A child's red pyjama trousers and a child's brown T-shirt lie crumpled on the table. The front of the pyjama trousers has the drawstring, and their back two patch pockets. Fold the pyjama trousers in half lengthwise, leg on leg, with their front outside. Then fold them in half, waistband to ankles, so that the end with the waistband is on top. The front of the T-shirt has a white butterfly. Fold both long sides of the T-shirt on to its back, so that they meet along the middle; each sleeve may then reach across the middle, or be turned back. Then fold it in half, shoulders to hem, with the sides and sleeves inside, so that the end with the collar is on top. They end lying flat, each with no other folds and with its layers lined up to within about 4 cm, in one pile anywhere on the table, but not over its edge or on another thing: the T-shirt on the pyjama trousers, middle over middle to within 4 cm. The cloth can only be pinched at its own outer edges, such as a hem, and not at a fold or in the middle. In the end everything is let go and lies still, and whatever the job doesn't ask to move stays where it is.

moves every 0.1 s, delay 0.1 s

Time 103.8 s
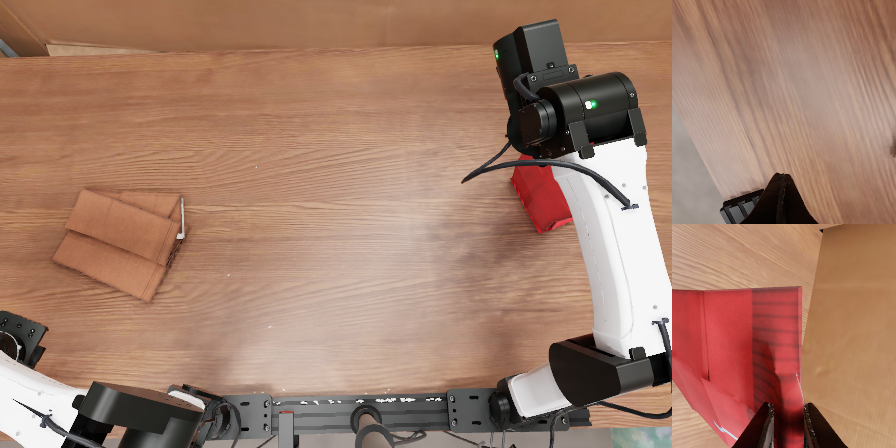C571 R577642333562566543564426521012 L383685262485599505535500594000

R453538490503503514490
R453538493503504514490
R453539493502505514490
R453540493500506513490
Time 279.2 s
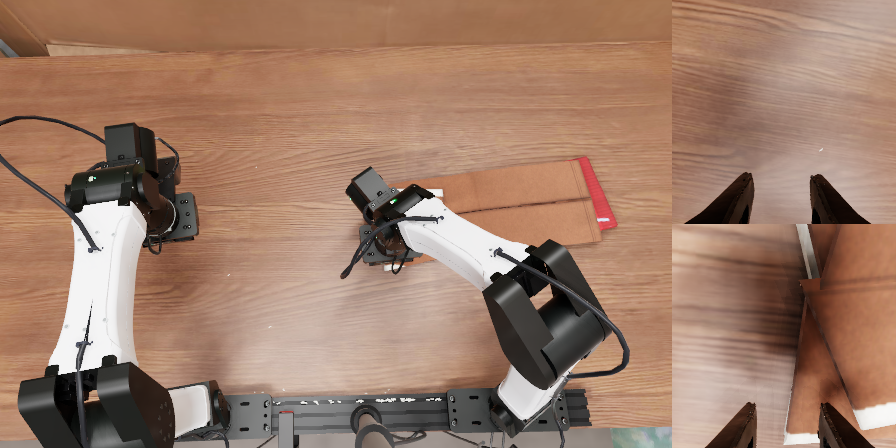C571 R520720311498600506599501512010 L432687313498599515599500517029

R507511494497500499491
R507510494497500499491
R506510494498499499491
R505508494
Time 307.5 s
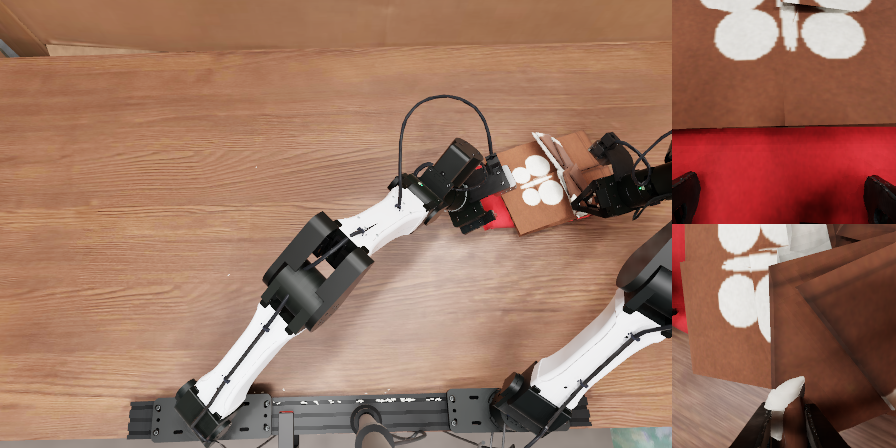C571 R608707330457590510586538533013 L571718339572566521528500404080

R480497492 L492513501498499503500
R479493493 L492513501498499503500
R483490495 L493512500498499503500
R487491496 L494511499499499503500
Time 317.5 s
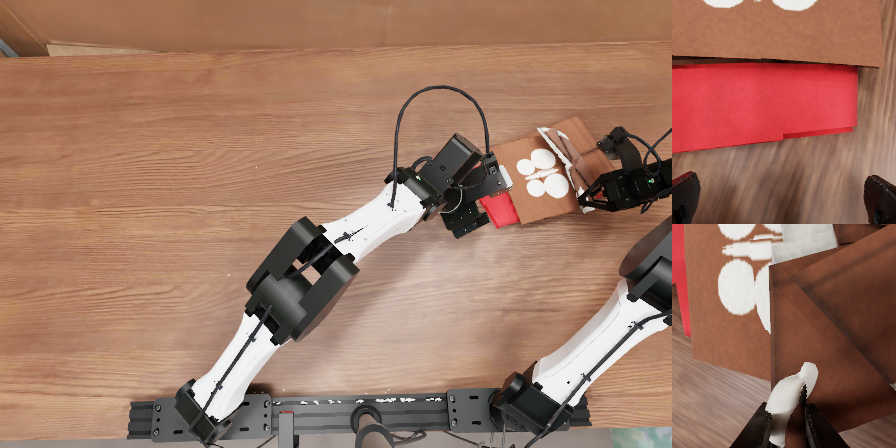C571 R612707333454588507585542531013 L564708334566573519530497405080

L508467502504501494500
L506481503503500496500
L503492501
L503498501
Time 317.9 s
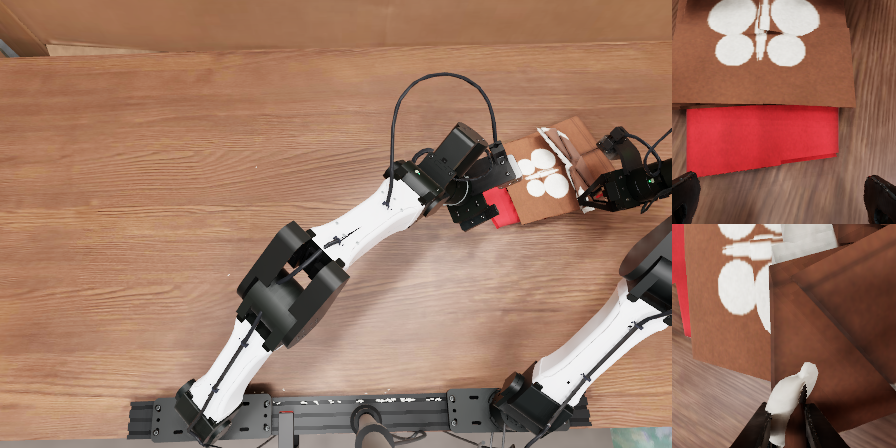C571 R612707333454588507585542531013 L566701334569569520529499404080

L502498501
L501499501
hold
hold
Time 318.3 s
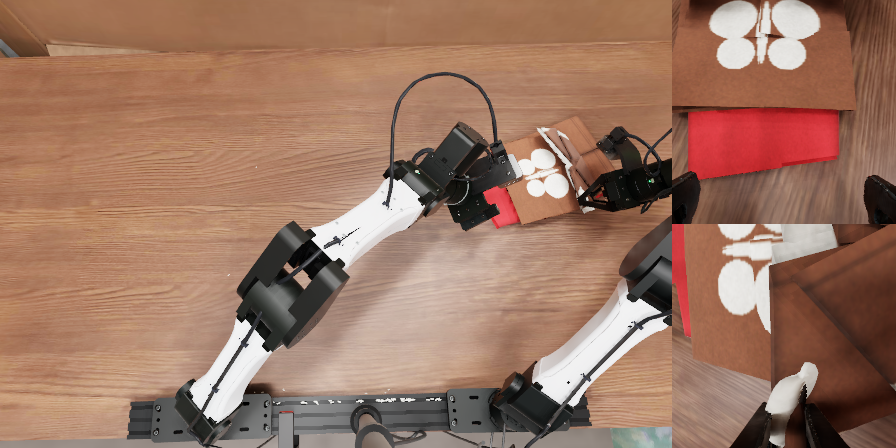C571 R612707333454588507585542531013 L566700335570569520529499404080

hold
hold
R496500499
R492500498
R486500495
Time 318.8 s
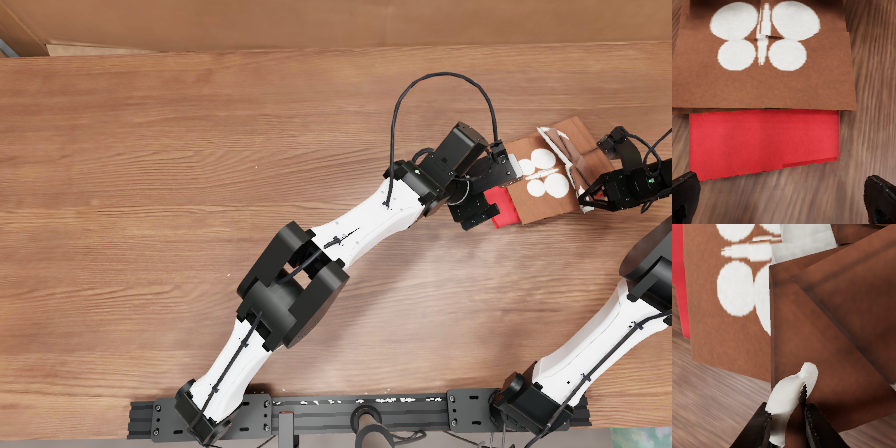C571 R612707333454589509586541532013 L566700335570569520529499404080

R480500494498500501490
R476500494497500501490
R475501494497500501490
R476502493497500501490
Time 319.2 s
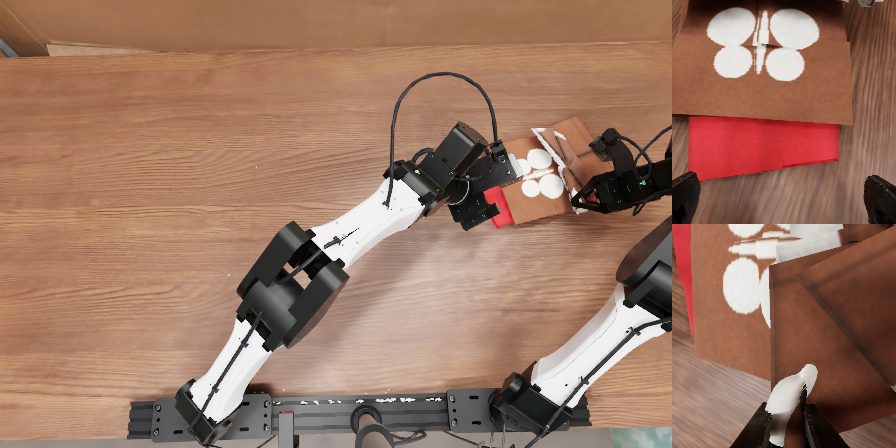C571 R607707332455589508586540532013 L566700335570569521529499404080

R477502493497500501490
R477502492497500501490
R476502492496500501490
R482502494497500501490
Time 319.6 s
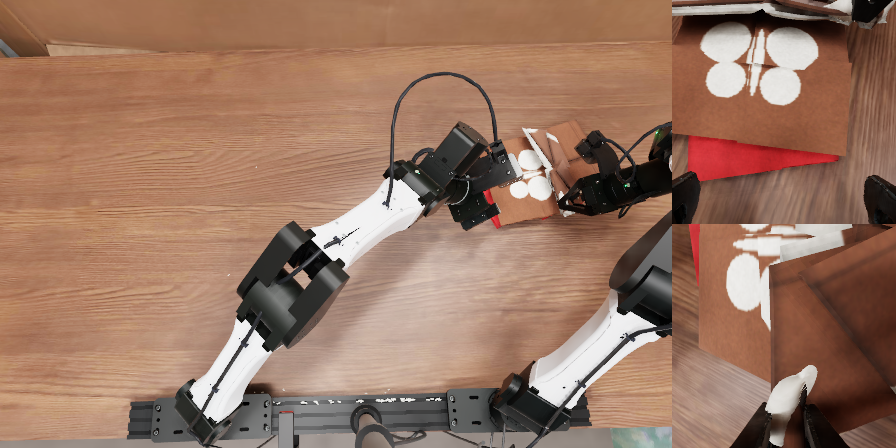C571 R601707330455589507586541532013 L566700335570569521529499404080

R489502496
R494503496
R494503496
R494503496
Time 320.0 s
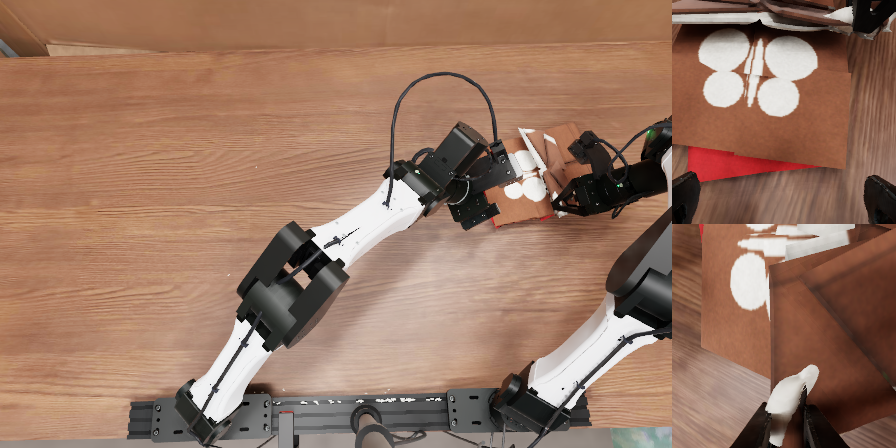C571 R599707330455589506586541531013 L566700335570569521529499404080

R495503496
R495502497
R497501498
R498500499
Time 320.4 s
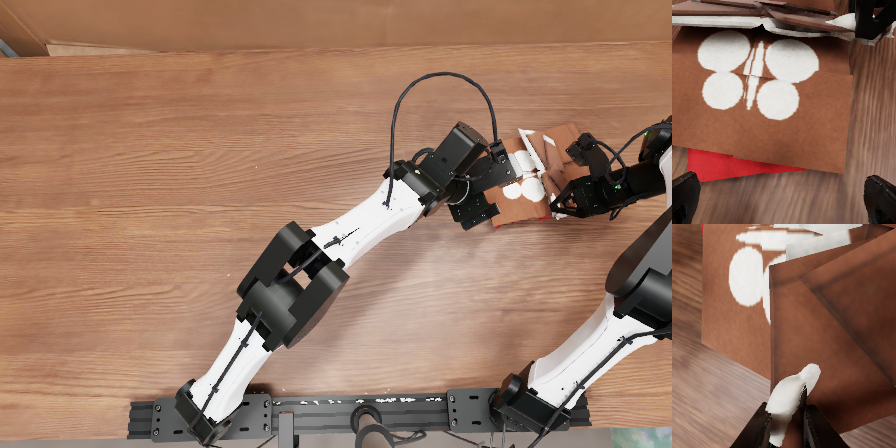C571 R598707329455589505585542531013 L566700335570569521529499404080

hold
hold
hold
hold
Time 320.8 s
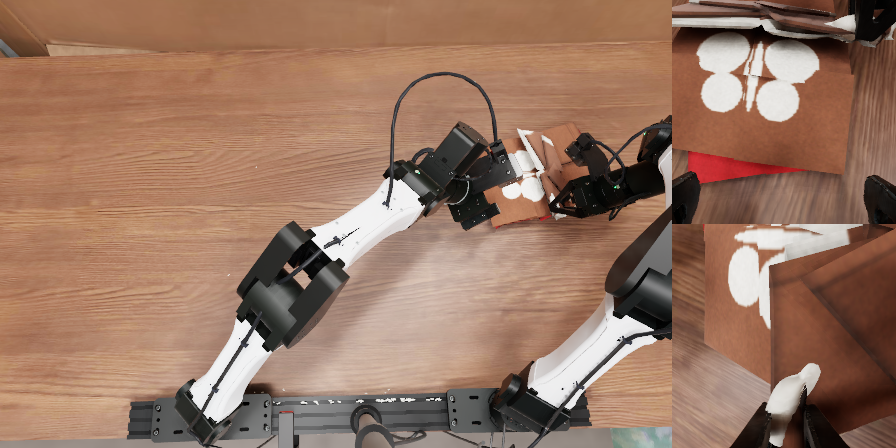C571 R598707329455589505585542531013 L566700335570568521529499404080

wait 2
L506503502
L513507504500499498500
L522514507500499497492
L527530506497499498492
L527547502495499500491
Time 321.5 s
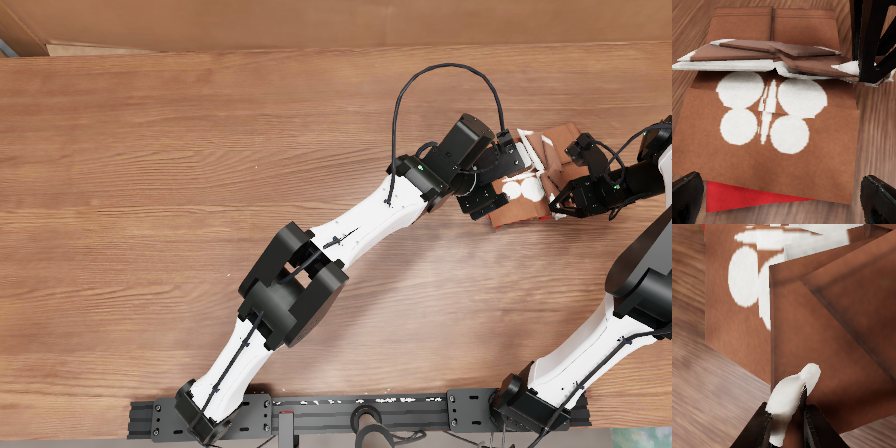C571 R598707329455589505585542531013 L572694339575562525531502405073

L525554500494499501494
L516553498495499502500
L510547499496500502500
L504544497496500503500
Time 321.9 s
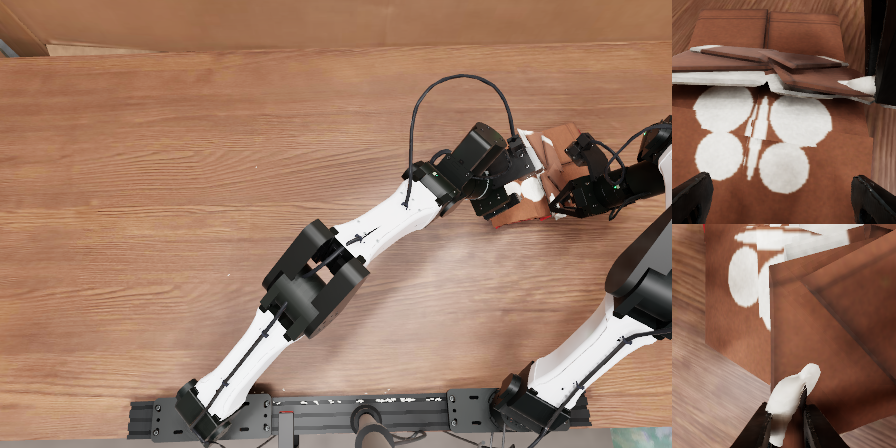C571 R598707329455589505585542531013 L578703340576560525531500405068

L502545496496500503500
L500544495496500504500
L498548494495500505500
L497551492494501506500
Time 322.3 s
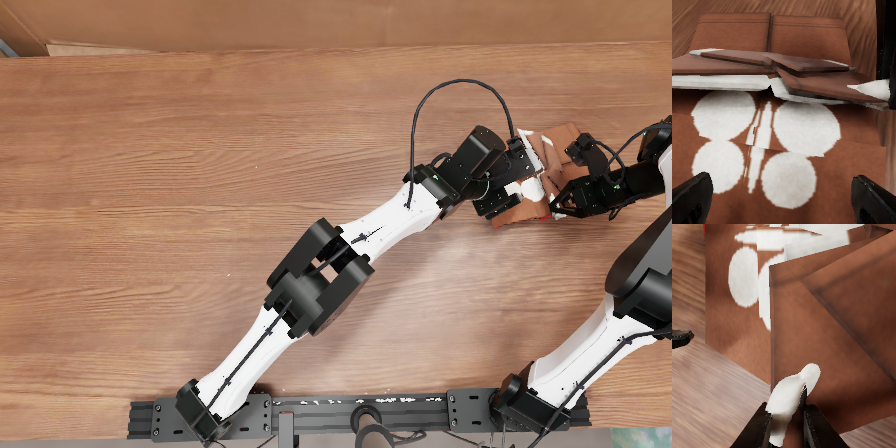C571 R598707329455589505585542531013 L579704341577558526532500405068

L496554491494501506500
L496550491494501506500
L495546491494501506500
L494545490494501507500
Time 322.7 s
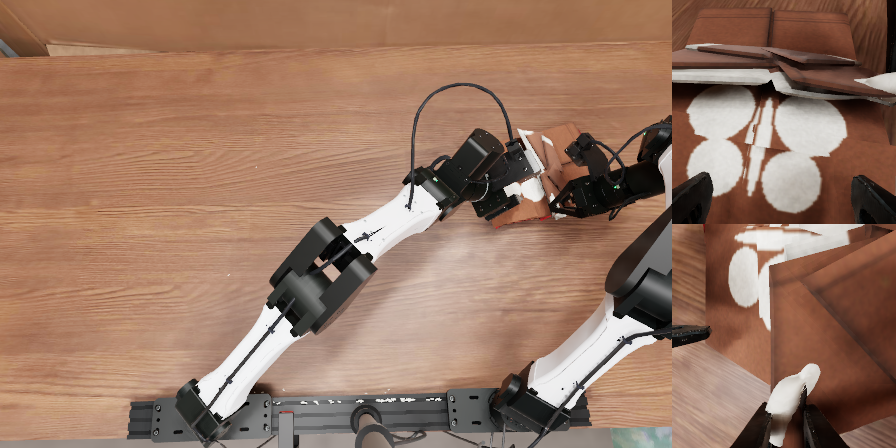C571 R598707329455589505585542531013 L580707342577558526532500405068

L494544490494501507500
L495544490494501507500
L495544490494501507500
L495539491495501506500
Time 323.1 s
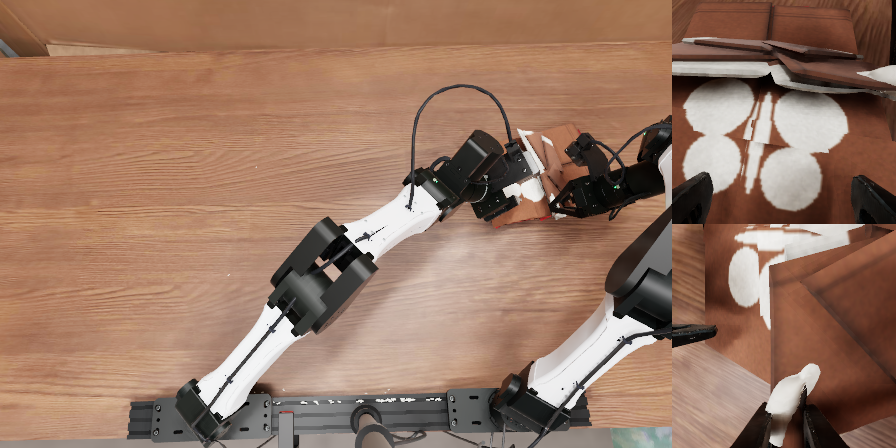C571 R598707329455589505585542531013 L579711341576560525532499405068

L496525492496500504500
L497515494498500503500
L497514495498500502500
L497513496498500502500
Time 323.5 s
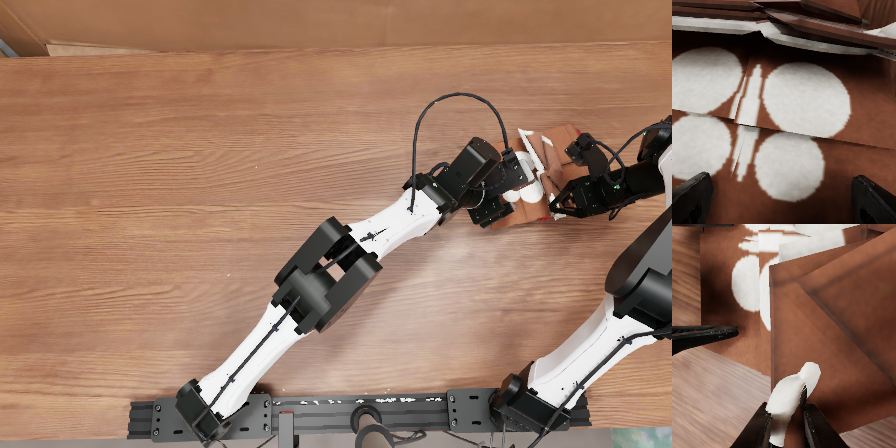C571 R598707329455589505585542531013 L579714340576561524531499405068

L496512497498500503500
L496512497498500503500
L496512497498500503500
L496512497498500503500
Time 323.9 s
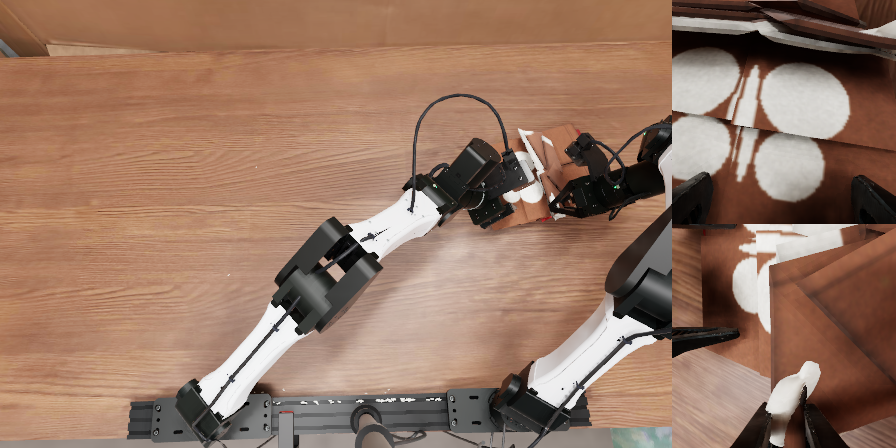C571 R598707329455589505585542531013 L579714340576561524531498405068

L497511498498500502500
R503497503500501501490 L497510498
R507494507500502503490 L497511498498500502500
R513489513501503504490 L496511498498500503500
R519489518501504506490 L496511498498500503500
R522495518502506507490 L497510498
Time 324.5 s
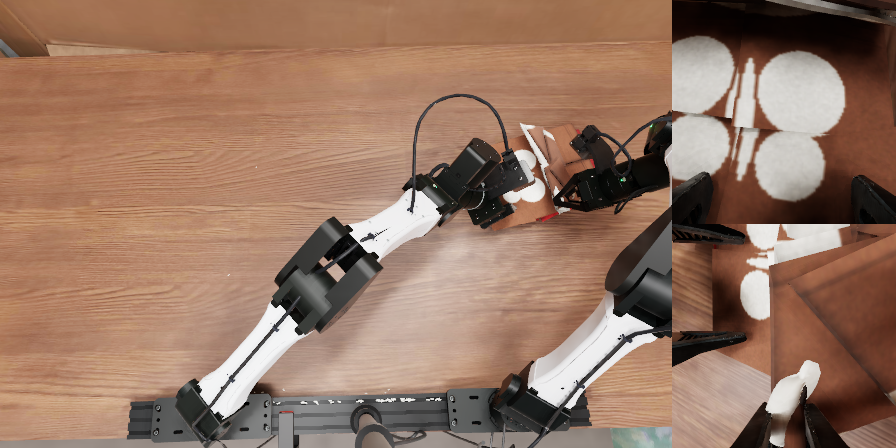C571 R599702333453588506585543531013 L579714340576561524531498405068

R527498517503507506490 L497510498
R529498515504506505490 L497510498
R530499515505506503490 L497510498
R532502516507505501490 L497510499
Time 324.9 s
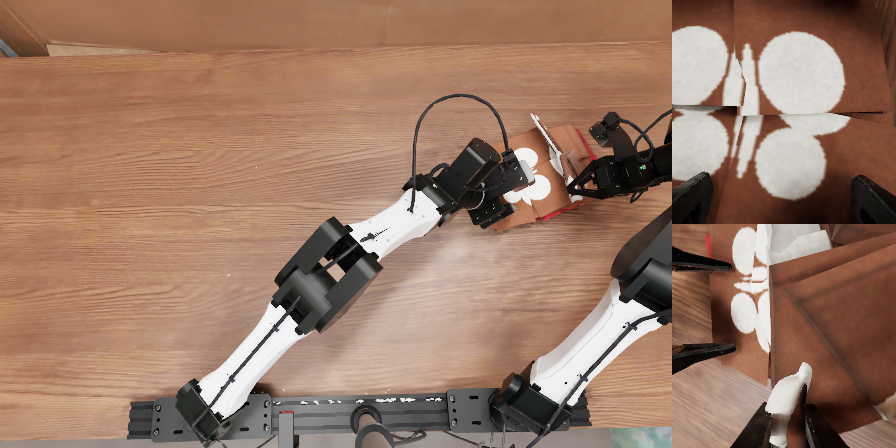C571 R605700336449586509584547526013 L579714340576561524531498405068

R535503516508505499490 L497510498
R536505514507505498490 L497510498
R535509512506504497490 L497510499
R527509508505503498490 L498508499
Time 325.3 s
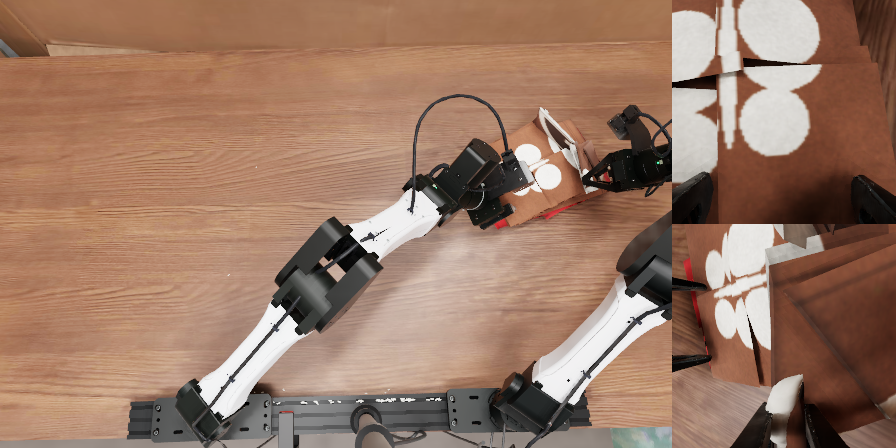C571 R613700341452586516586544526013 L579715339575561523531498405068

R520509504503502499490 L498505500
R517507502503502499490 L498504501
R517506503502502499490 L497504502
R517506502502502500490 L497504502
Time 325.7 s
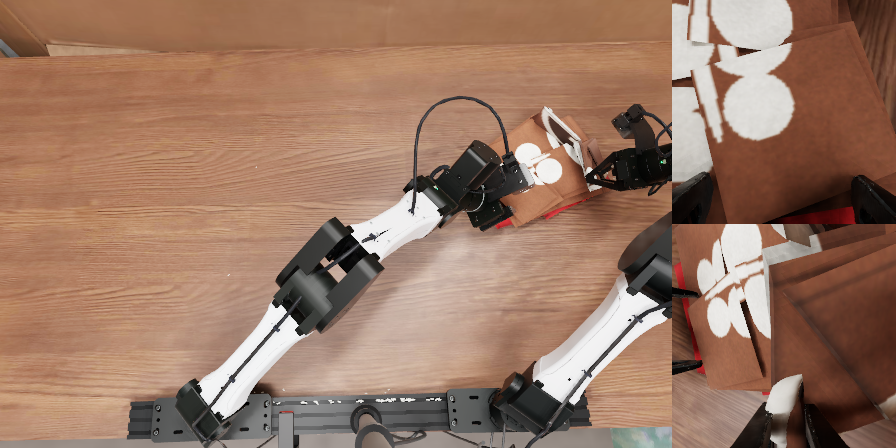C571 R614701341452586517586543527013 L579716339575562523530498405068

R516506502502503500490 L498504502
R514505499 L498504501
R511502499 L498503501
R507501501 L498503501
